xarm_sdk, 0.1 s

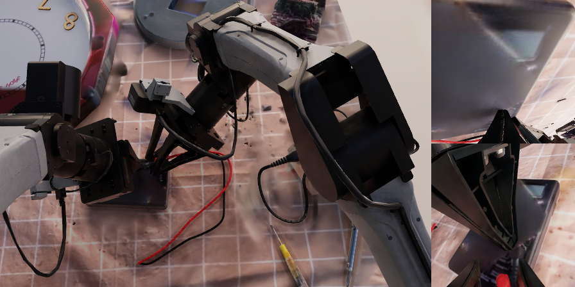R 325 115 39, -51 72 -47, 85 39 -35, 29. L 315 149 37, 26 -37 -89, 96 14 22, 0. Camera -9 1 716, 46 4 -89, -5 -100 -6
right.set_servo_cartesian([324.5, 114.7, 38.9, -143.4, -54.6, 83.3])
right.set_gripper_position(255)
left.set_servo_cartesian([314.8, 149.4, 36.9, 166.0, 23.4, 92.8])
left.set_gripper_position(0)

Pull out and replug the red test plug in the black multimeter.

right.set_servo_cartesian([326.3, 111.3, 41.0, -145.5, -54.2, 85.1])
right.set_gripper_position(253)
left.set_servo_cartesian([304.9, 156.9, 32.0, 167.8, 21.6, 94.5])
